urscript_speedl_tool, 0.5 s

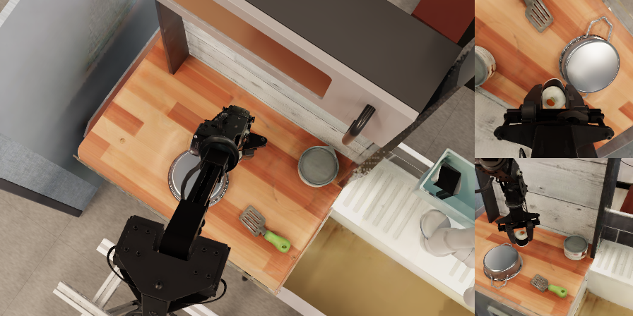R -7 998 170, 0 100 -3, -100 0 -9, 29. Camera 1064, 0 99 16, 100 0 0

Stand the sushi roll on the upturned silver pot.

speedl(in_tool([0.051, 0.093, 0.034, 0.01, -0.02, -0.62]), a=5)
rq_move(168)
